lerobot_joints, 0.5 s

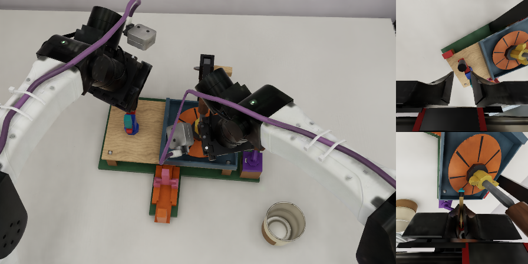R joints 39 106 89 -54 5 -65, 348 -89 112, 28 13 -95, 93 20 30, 9. L joints -20 111 100 -50 6 8, 423 140 134, 40 -26 -88, -49 -87 3, 46. Camera -12 22 863, 44 -4 -90, -1 -100 4
{"right_j1.pos": 38.5, "right_j2.pos": 106.5, "right_j3.pos": 88.7, "right_j4.pos": -54.4, "right_j5.pos": 5.0, "right_j6.pos": -65.1, "right_grip.pos": 10, "left_j1.pos": -19.9, "left_j2.pos": 111.4, "left_j3.pos": 99.7, "left_j4.pos": -50.3, "left_j5.pos": 5.8, "left_j6.pos": 7.9, "left_grip.pos": 51}

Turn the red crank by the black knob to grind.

{"right_j1.pos": 38.5, "right_j2.pos": 106.5, "right_j3.pos": 88.7, "right_j4.pos": -54.4, "right_j5.pos": 5.0, "right_j6.pos": -65.1, "right_grip.pos": 0, "left_j1.pos": -20.9, "left_j2.pos": 113.7, "left_j3.pos": 101.6, "left_j4.pos": -47.9, "left_j5.pos": 4.3, "left_j6.pos": 7.7, "left_grip.pos": 50}
